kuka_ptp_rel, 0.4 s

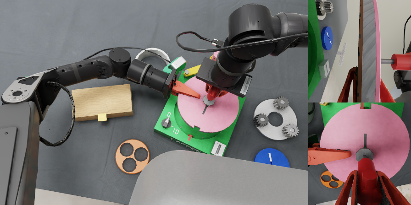R joints 45 164 -71 5 -91 113, 385 -40 238, -2 -1 -100, -31 -95 1, 22. L joints -10 157 -107 -79 56 23, 396 -5 158, -30 -95 0, 1 -1 100, 12. Camera 160 73 787, 31 4 -95, 13 -99 0

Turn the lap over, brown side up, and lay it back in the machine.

R: PTP_REL {A1 6.91, A2 -3.45, A3 2.42, A4 7.02, A5 0.13, A6 -1.12}
R: GRIP(10.3)
L: PTP_REL {A1 0.08, A2 0.00, A3 0.01, A4 0.06, A5 -0.12, A6 -0.34}
L: GRIP(0.0)
